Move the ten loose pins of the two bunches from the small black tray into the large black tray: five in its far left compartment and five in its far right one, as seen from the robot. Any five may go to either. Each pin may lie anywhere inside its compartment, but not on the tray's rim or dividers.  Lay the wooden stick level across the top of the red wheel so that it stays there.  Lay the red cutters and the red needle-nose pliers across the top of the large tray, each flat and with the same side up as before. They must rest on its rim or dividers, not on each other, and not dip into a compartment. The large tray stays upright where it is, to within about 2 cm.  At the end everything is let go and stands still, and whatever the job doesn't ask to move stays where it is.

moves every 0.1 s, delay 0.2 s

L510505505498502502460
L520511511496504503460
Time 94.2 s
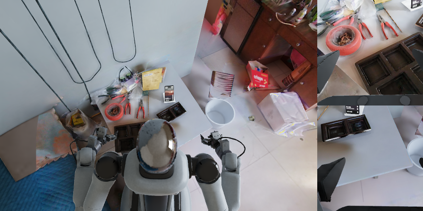C562 R583812367485560578598498520099e578762220 L422810375526555580595501469099e412765227

L529511515495506504460
L530512516495506505460e460508532
L532512517495506504466e457507538
L521508509497504502479
L520507510497504503492
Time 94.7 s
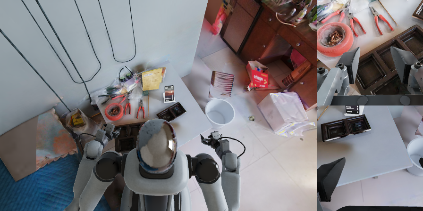C562 R583812367485560578598498520099e578762220 L432816380527563573592504462039e399768238

L524513513495505504500e433474558
L530515515494507505500
L516512509496504504500
L516510510497504504500e472485552
L523514513495505504500e469482572
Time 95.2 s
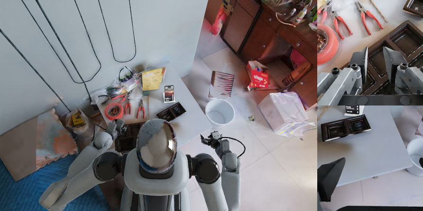C562 R583812367485560578598498520099e578762220 L445821386529570565589506454025e375762263

L526515516495507506500
L515509511497504504500
L515509512497503504500e494491550
L522513514495505505500e497489568
L527515519495506506500
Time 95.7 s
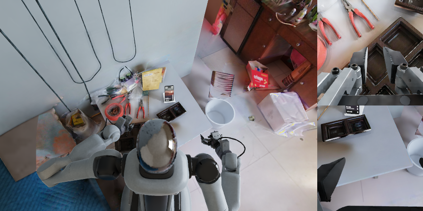C562 R583812367485560578598498520099e578762220 L456827391529576557584507447025e366757292

L515510515497504504500e504489551
L515509514497504504500
L520513515495504505500
L528514519495506505500
L513509515498503504500
